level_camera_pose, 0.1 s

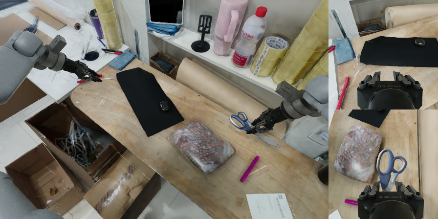R 347 694 382, -35 93 12, 54 10 83, 41. L -298 654 624, 54 79 29, 49 -1 -87, 35. Camera 805, 0 82 57, 100 0 0
R587673345465593512554510583041 L425663406554579529549499413035

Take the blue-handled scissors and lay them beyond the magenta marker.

R597681343480597510553503585000 L415669415536587533549513414034
